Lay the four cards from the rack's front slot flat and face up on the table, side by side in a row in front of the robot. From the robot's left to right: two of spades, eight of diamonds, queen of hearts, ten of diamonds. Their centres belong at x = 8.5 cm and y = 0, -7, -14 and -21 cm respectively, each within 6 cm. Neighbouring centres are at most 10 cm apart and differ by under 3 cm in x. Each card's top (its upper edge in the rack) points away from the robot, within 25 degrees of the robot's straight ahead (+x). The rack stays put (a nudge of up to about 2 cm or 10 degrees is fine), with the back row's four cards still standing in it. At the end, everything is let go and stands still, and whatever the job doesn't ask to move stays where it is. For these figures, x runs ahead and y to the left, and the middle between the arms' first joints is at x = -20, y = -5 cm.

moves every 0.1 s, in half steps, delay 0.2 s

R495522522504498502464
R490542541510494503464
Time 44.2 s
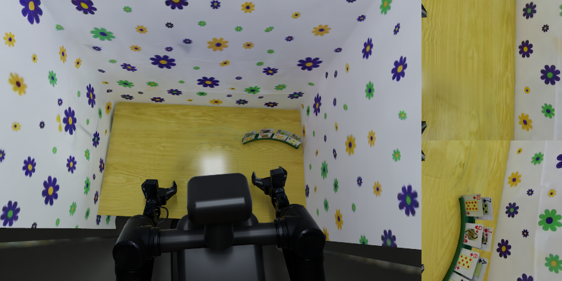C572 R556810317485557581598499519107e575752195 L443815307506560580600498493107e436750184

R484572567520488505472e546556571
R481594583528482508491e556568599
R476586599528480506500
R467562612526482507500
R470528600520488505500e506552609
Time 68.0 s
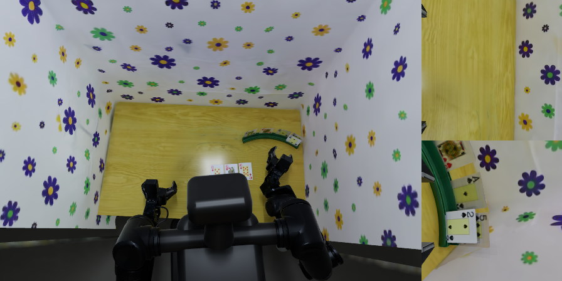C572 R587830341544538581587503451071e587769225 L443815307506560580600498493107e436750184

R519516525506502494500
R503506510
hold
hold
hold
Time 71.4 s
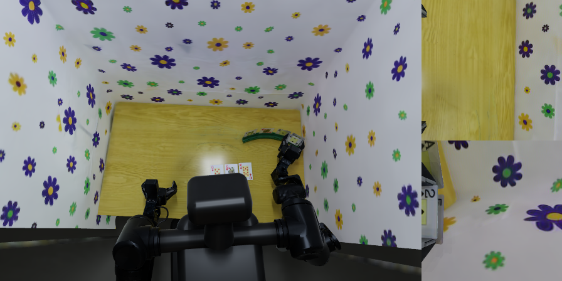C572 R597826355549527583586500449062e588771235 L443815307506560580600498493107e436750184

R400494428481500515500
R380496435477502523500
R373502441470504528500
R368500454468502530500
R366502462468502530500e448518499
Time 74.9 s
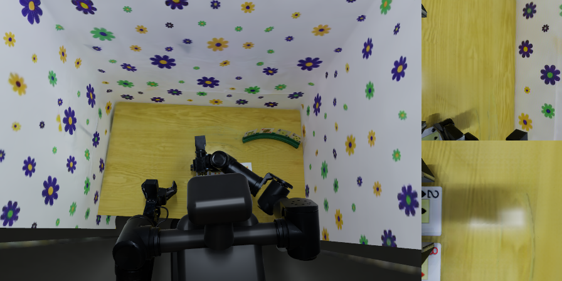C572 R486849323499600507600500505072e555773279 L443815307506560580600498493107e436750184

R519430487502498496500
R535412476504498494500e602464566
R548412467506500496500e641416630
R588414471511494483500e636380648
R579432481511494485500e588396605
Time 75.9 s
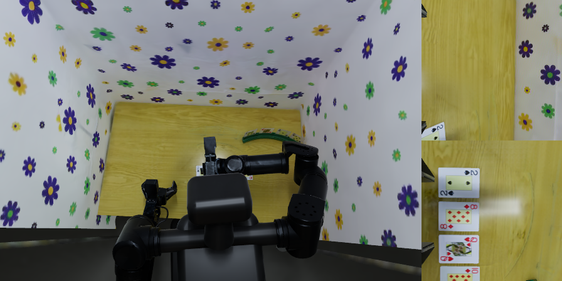C572 R500822314506599510600494506072e581753302 L443815307506560580600498493107e436750184

hold
hold
hold
hold
hold
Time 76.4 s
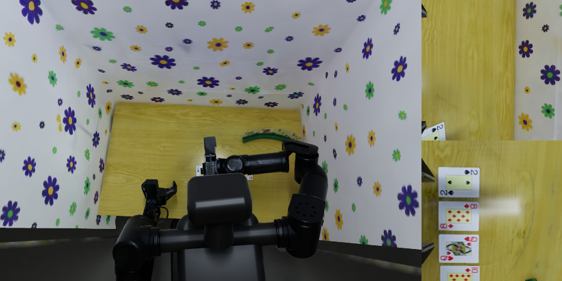C572 R500821314506599511600493506072e582752303 L443815307506560580600498493107e436750184

hold
hold
hold
hold
hold
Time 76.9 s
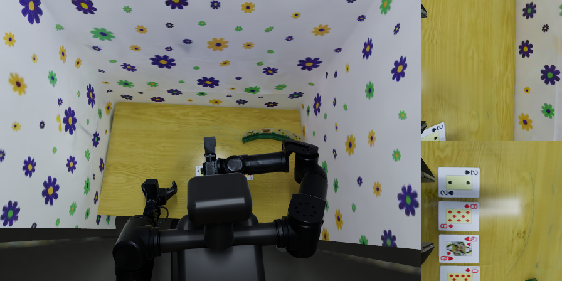C572 R500821314506599511600493506072e582752303 L443815307506560580600498493107e436750184

hold
hold
hold
hold
hold
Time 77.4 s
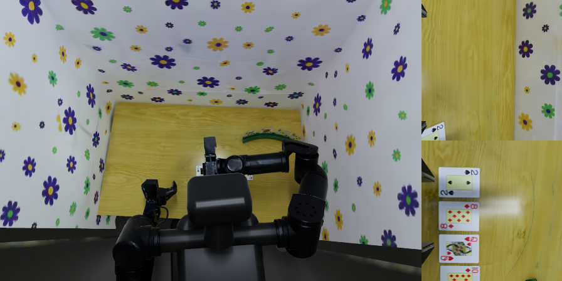C572 R500821314506599511600493506072e582752303 L443815307506560580600498493107e436750184

done
